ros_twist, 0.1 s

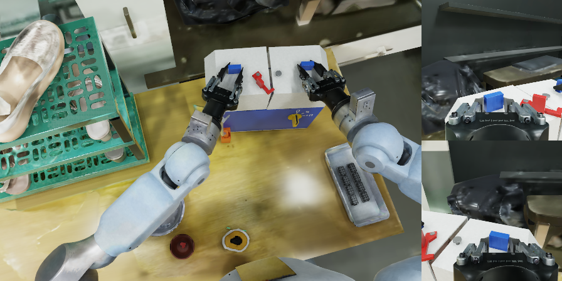R 534 -276 328, 90 10 -42, 11 -99 -1, 34. L 570 -98 332, 77 -60 -22, -61 -79 1, 34. Camera 170 71 1178, 26 -7 -96, -26 -97 0

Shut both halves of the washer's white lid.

right_twist: {linear: {x: 0.002, y: -0.004, z: -0.004}, angular: {x: 0.00, y: 0.00, z: 0.00}}
right_gripper: {position: 0.027}
left_twist: {linear: {x: 0.000, y: 0.000, z: 0.000}, angular: {x: 0.00, y: 0.00, z: 0.00}}
left_gripper: {position: 0.027}
